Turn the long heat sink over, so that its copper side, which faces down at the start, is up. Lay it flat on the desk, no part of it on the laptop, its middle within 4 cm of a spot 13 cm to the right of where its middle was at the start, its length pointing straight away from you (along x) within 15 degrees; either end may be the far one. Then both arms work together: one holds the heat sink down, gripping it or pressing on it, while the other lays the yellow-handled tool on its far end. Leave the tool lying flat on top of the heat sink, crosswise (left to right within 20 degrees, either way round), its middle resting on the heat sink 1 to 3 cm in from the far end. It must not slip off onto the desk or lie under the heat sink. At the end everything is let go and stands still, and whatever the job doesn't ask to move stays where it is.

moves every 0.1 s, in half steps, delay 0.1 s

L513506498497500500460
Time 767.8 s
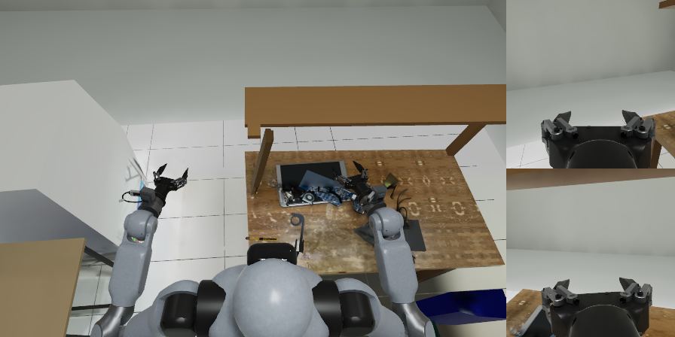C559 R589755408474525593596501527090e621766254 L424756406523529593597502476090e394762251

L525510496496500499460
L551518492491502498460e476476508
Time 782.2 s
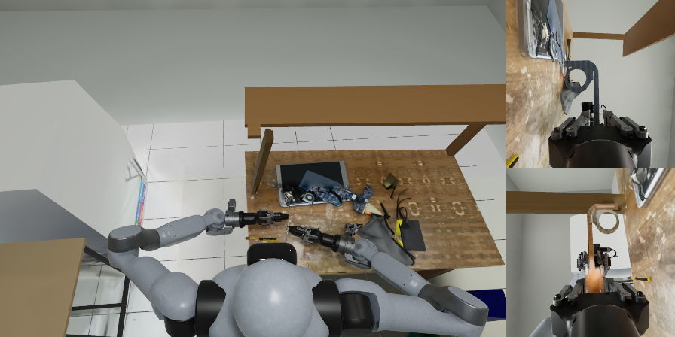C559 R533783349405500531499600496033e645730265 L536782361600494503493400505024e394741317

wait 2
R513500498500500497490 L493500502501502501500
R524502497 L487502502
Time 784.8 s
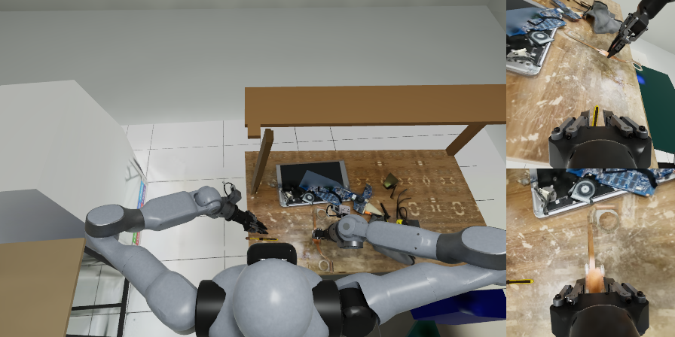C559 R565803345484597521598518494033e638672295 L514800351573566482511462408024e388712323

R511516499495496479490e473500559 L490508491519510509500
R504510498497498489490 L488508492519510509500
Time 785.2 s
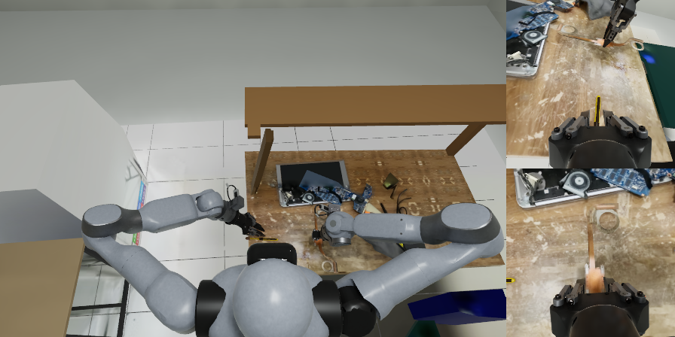C559 R568806345498599516600503495033e632670308 L511803350566574488505479402024e388708323

R504502504 L491508492515508508500
Re512518495 L490510496517508508500
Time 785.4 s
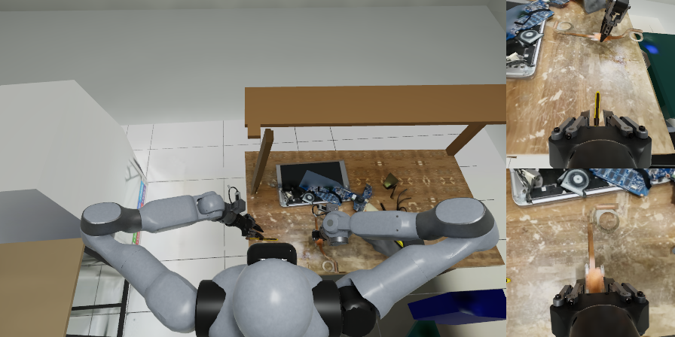C559 R568807345500599516600500496033e630670310 L510804349563577490503485401024e388706323

Re517522491 L490510493518510510500
L491506495515508508500
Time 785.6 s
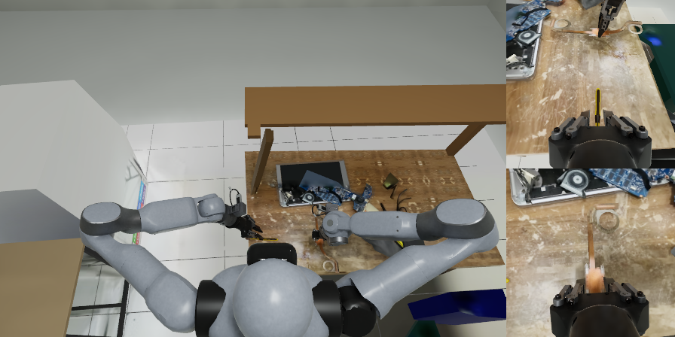C559 R568807345501599516600500496033e631671310 L509805348560580493500491400024e388705323

L494504495512506505500
L493508496512506505500e506478508
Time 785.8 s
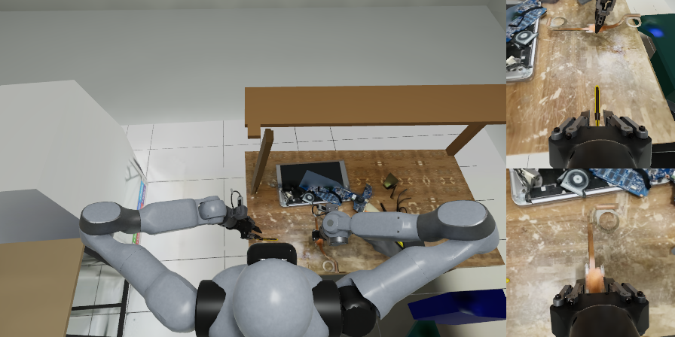C559 R568807345501599516600500496033e632672309 L508805348558581495497496400024e388704323

L494506497507504504500e508480510
Re511514494
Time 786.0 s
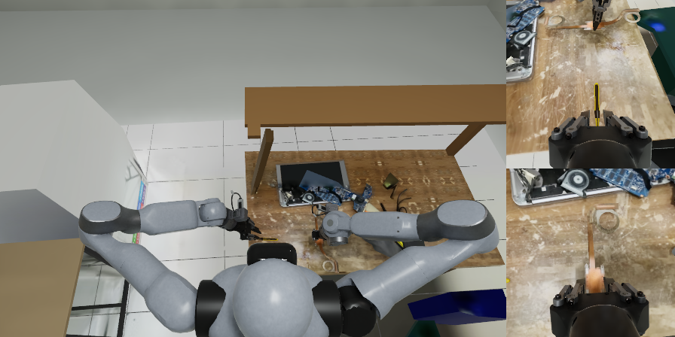C559 R568807345501599516600500496033e632672309 L507806348557582497496499400024e388703323

Re510514492
hold
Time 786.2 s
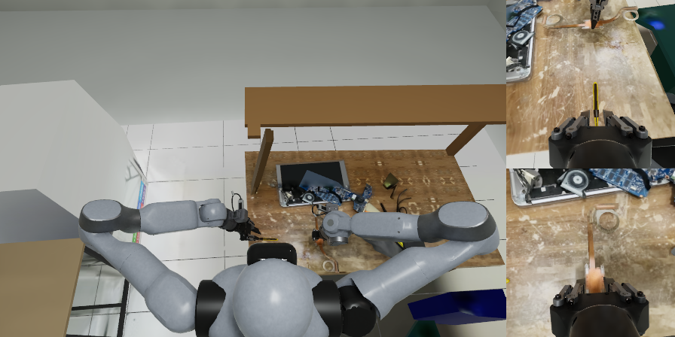C559 R568807345501599516600500496033e632673309 L507806347556583497495499400024e389702324

hold
hold
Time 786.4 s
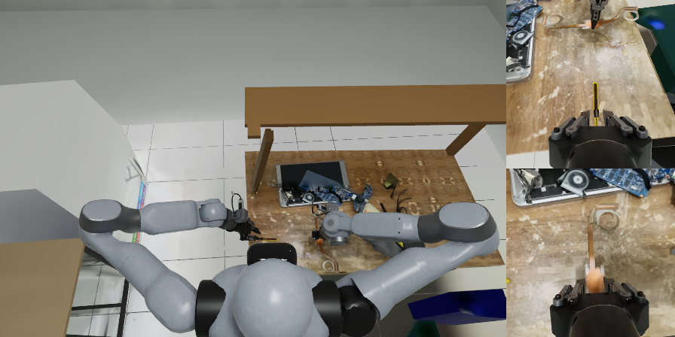C559 R568807345501599516600500496033e633673309 L507806347556583497495500400024e389702324

hold
hold
hold
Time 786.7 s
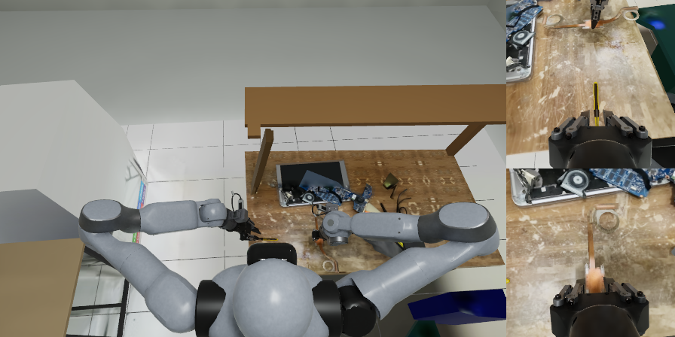C559 R568807345501599516600500496033e633673309 L507806347556583497495500400024e389702324

hold
R500508500 L503508500
R500518503501502501490 L506516500
R500526503503502503490 L504528498
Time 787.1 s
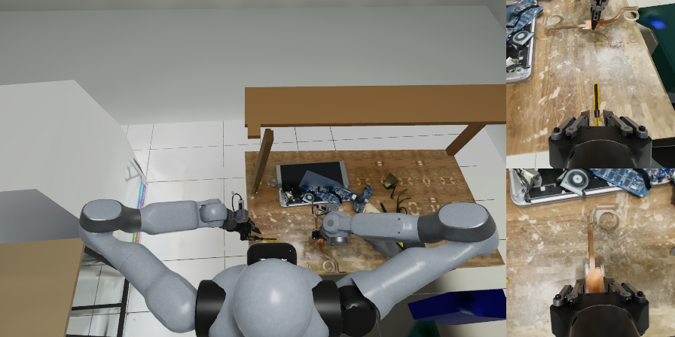C559 R569808345501599516600500496033e633674309 L508807347556583497495500400024e389702324

R500528503e507526507 L503536500
R501522499e507524504 L500530500
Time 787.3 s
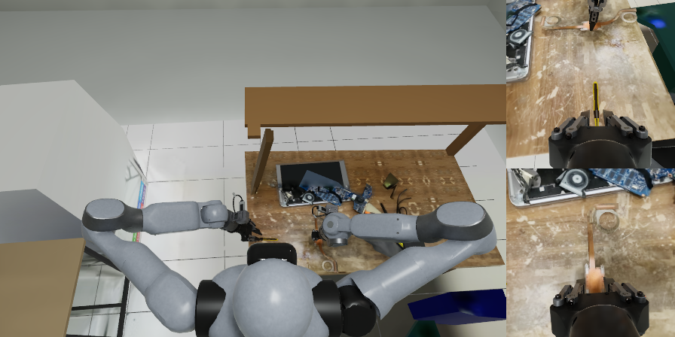C559 R568810346500598517600501496033e633676310 L508809347556583497495500400024e390704325

R500514500 L500520500e511496512
R499506501 L499508504500498500476e508492510
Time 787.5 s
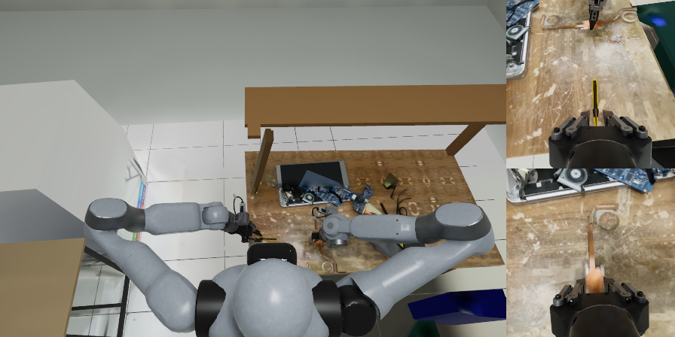C559 R569812345500599517600501496033e634678310 L509812347556583497495500400024e391704326

L497504503501498501476
L497500503500500500485
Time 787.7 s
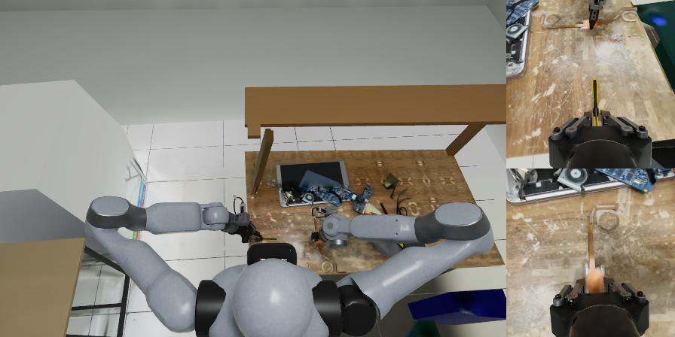C559 R569812346500599517600501496033e634679311 L509813347556583498495500400012e392704327

L499500499499500501491
L499500501499500501491
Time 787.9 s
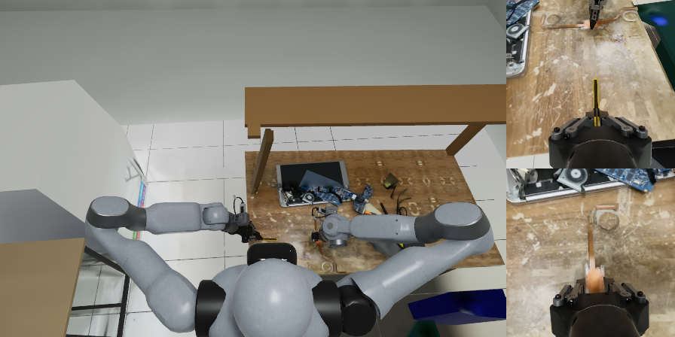C559 R569812346500599517600501496033e634679311 L508813347556583497495500400009e392704327

L500500503500500500491
L500490503
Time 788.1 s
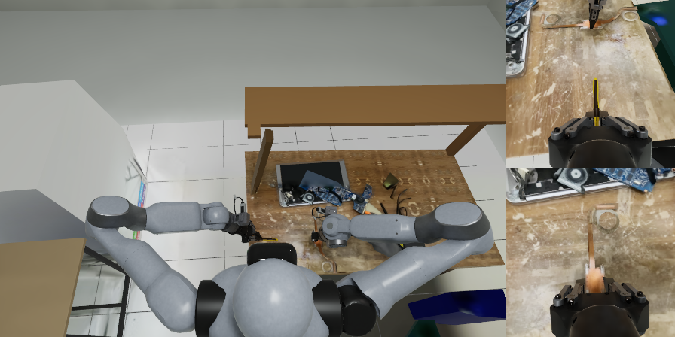C559 R569812346500598517600501496033e634679311 L508813347556583497495500400009e392703327

L502478504
L525462512
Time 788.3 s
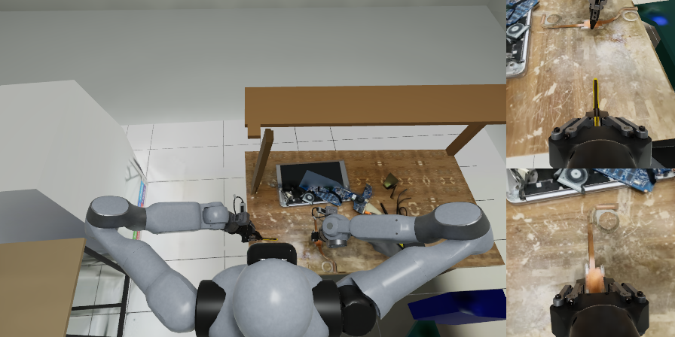C559 R568812346500598517600501496033e634679311 L508812348556583497495500400009e392703327

L548454519
L538468515501500499491
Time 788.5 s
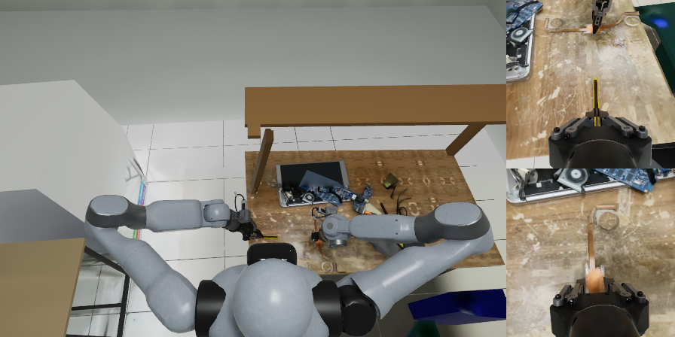C559 R568812346500598517600501496033e634679311 L511808349556583497496500400009e393702328

Re507508493 L539482522
Re508510491 L552490526e549486544
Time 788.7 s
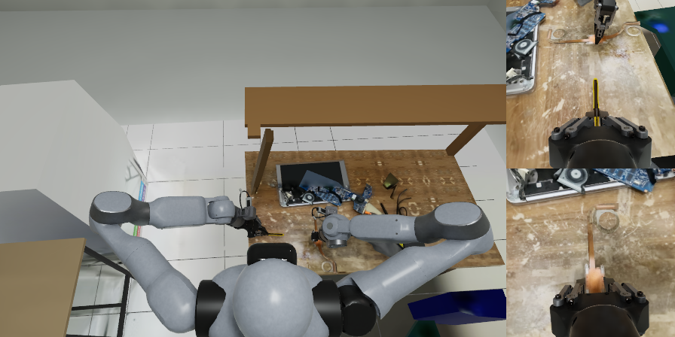C559 R568812346500598517600501496033e634679311 L515805350556583498496500400009e396701331

L571484532500498500491e564484555
L539492525
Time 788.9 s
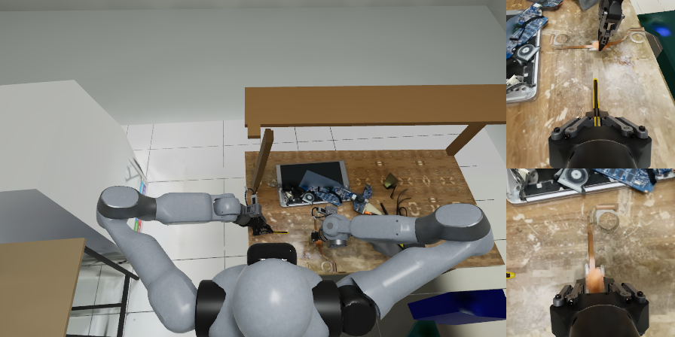C559 R568812346500598518600501495033e634680310 L521804353556583498496500400009e400700335

L539494522
L552492529
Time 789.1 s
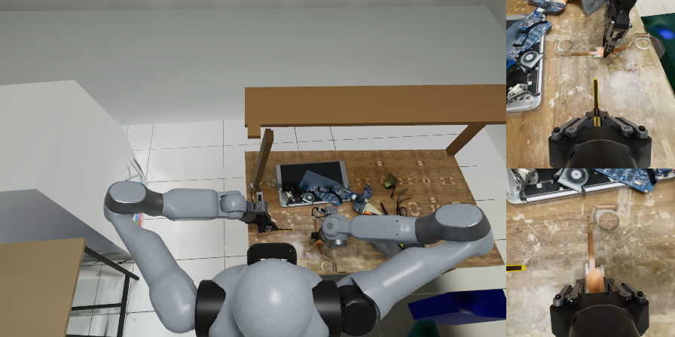C559 R568813346500598518600501495033e634680310 L525803355556583498497500400009e405699339

L571488532e569484543
L544494523e551474530
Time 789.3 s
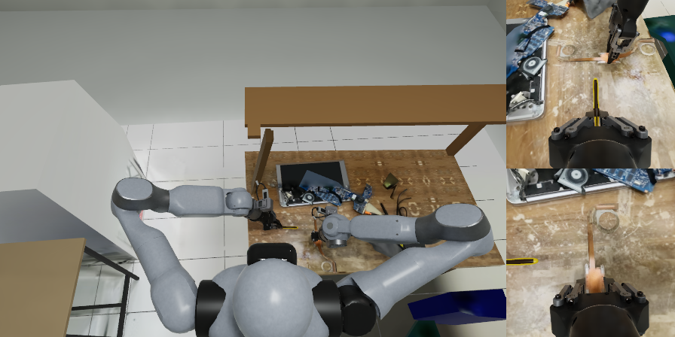C559 R568813346500598518600501495033e634680310 L531802357556583498497499400009e410699342

L541496526501498501491
L551500530
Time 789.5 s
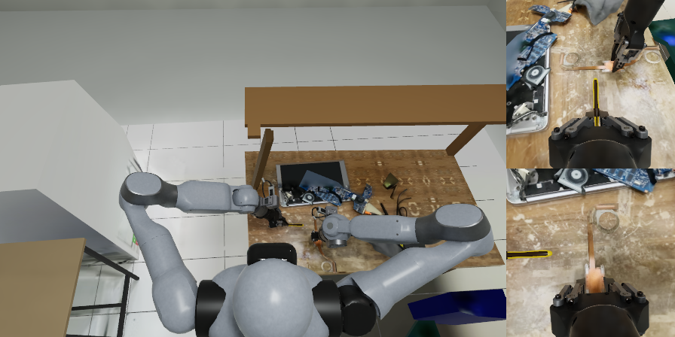C559 R568813346500598518600501495033e634680310 L536802359556583498497500400009e415697346

Re508508491 L570494533
Re508510491 L544496523e549482520
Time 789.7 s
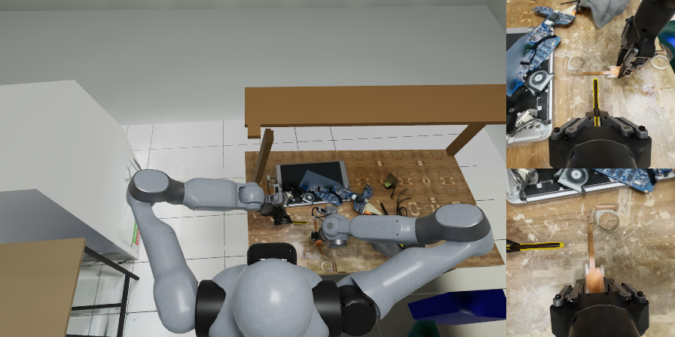C559 R568813346500598518600501495033e635680310 L542801362556583499498500400009e420697348

L544498523500498500491e553480519
L552504529
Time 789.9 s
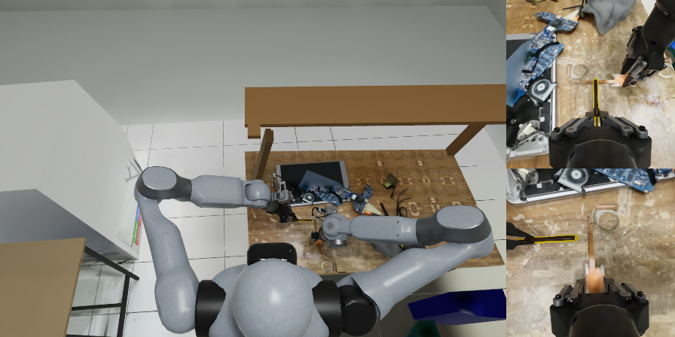C559 R568813346500598518600501495033e635681309 L546801364556583498498499400009e426696351

L568502532503498500491
L544500523
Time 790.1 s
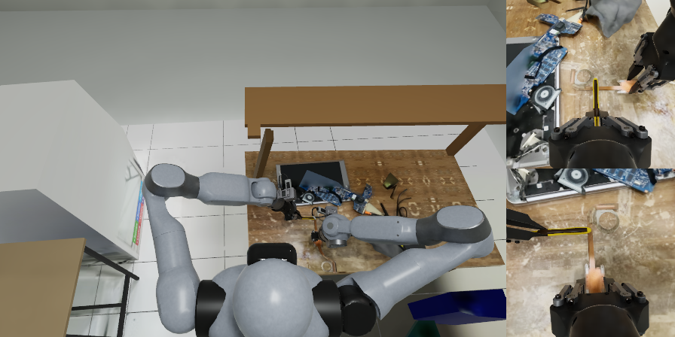C559 R568813346500598518600501495033e635681309 L552801367556583499498500400009e432696352

L539500519
L541504521497498500491e547496510
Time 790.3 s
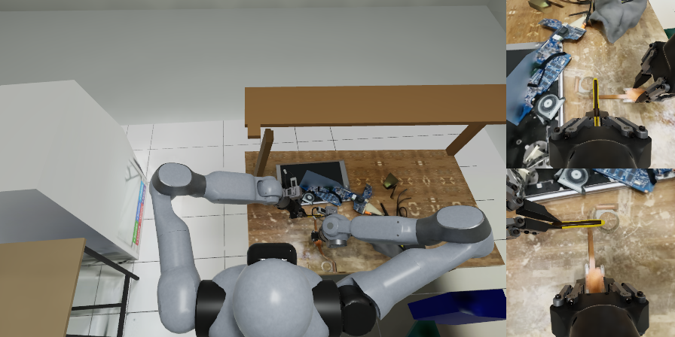C559 R568813346500598518600501495033e635681309 L557801369556583500499501400009e436697354

L546502517e550496510
L532502521
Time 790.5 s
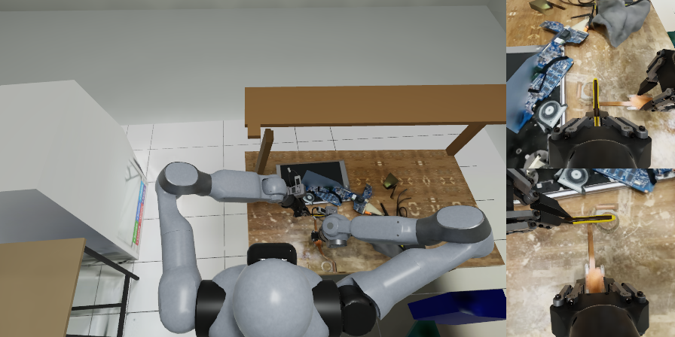C559 R568813346500598518600501495033e635681309 L561802371556583499499500400009e440697355

L528502517500498500491
Re507508493 L520502507
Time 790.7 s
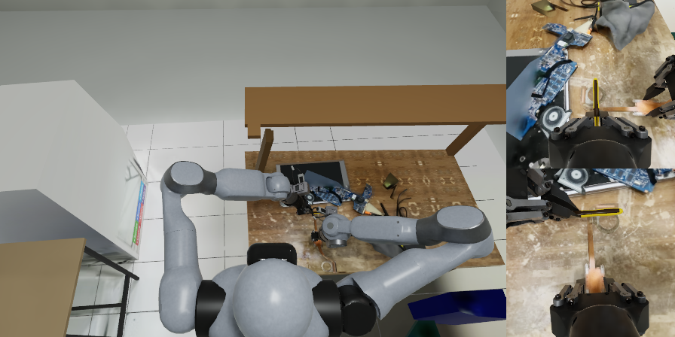C559 R568813346500598518600501495033e635681309 L564802373556583500500500400009e444697355

Re507508493 L517502505
L515500508
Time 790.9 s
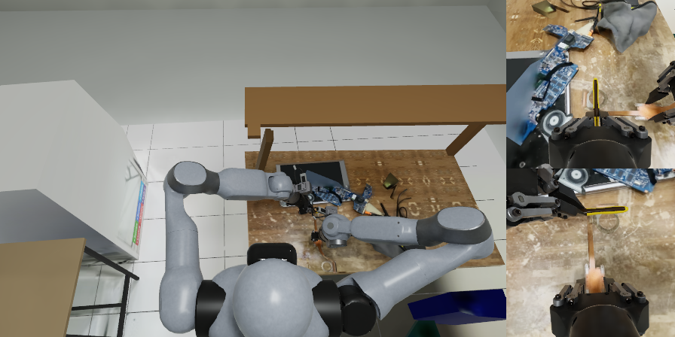C559 R568813346500598518600501496033e636682309 L566802374556583500500500400009e446697356

L517500505
L516500503
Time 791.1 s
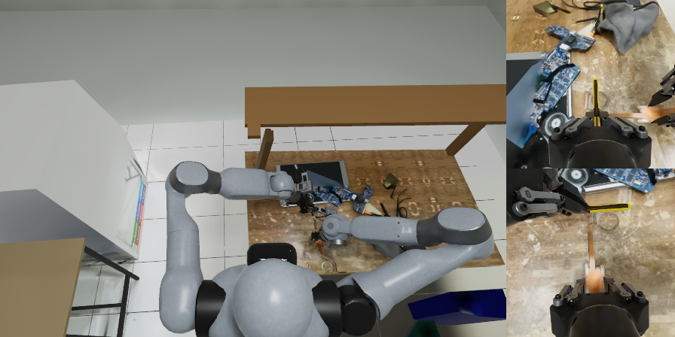C559 R568813346500598518600501496033e636682309 L567802375556583500500500400009e447697356

L514502502
L513502504
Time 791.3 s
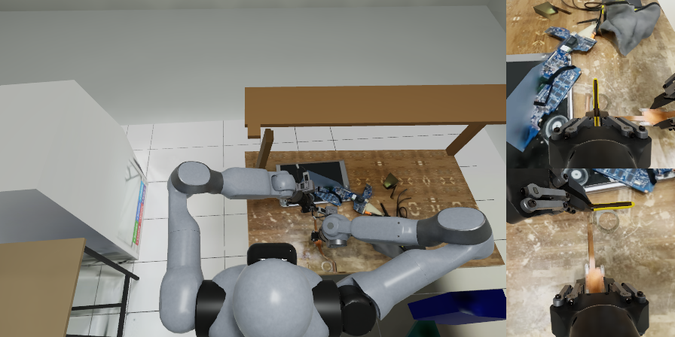C559 R568813346500598518600501496033e636682309 L569802375556583500500500400009e448698356

L509500502
L504498498
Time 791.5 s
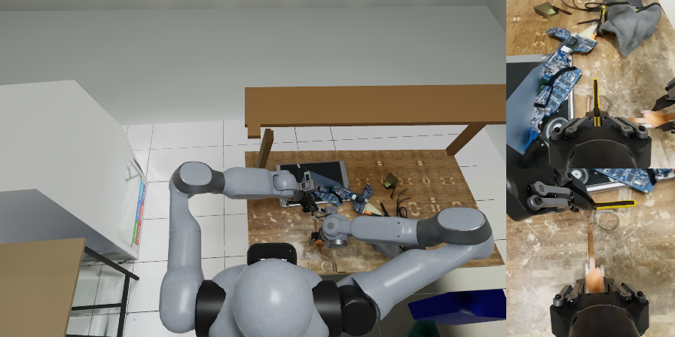C559 R568813346500598518600501496033e636682309 L570802376556583500500500400009e449698356

hold
hold
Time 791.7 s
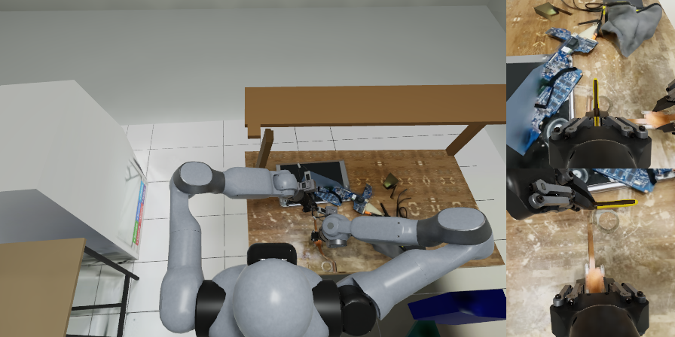C559 R568813346500598518600501495033e636682309 L570802376556583500500500400009e450698356

L507512498500498500491
L511524499
L508520497
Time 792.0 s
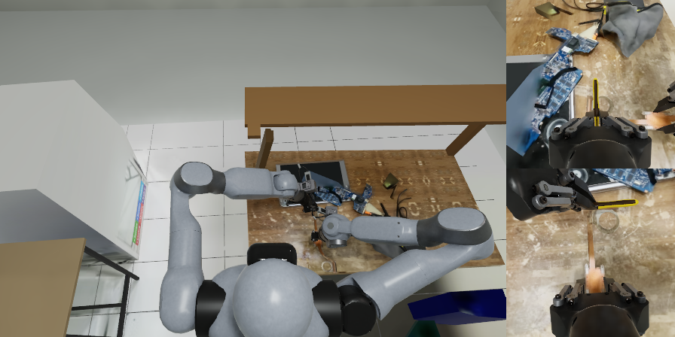C559 R568813346500598518600501495033e636682309 L571804376556583501501500400009e450699356

R501502499 L504518501
L504518504
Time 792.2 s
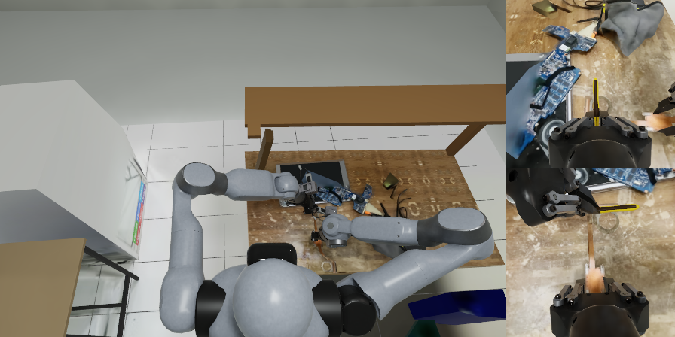C559 R568813346500598518600501495033e636682309 L571805375556583500501500400009e451701356

L504520501
L504518501
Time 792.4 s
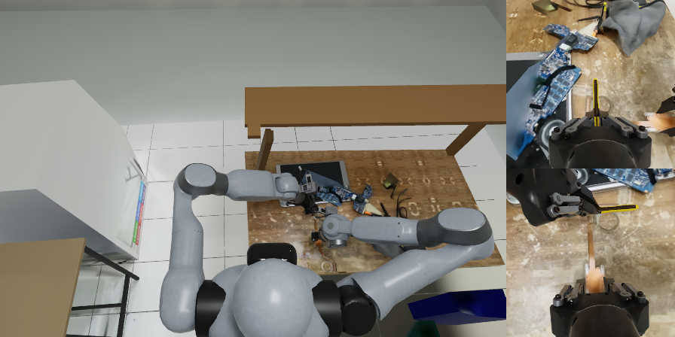C559 R568813346500598518600501495033e636682308 L572807376556583501501500400009e452702356

L503516503
L501514501
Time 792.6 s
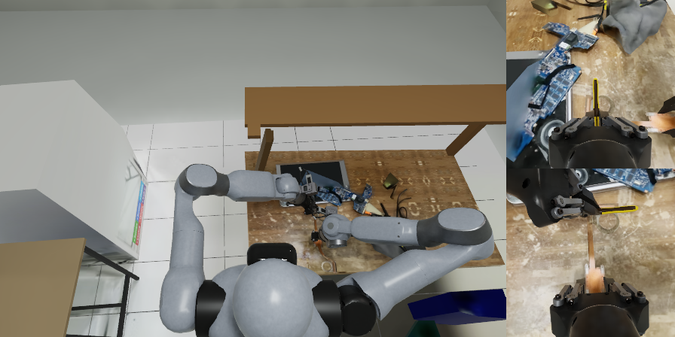C559 R568813346500598518600501495033e636682308 L572809376556583501501500400009e453703356

L501512501
Re505508494 L503512500
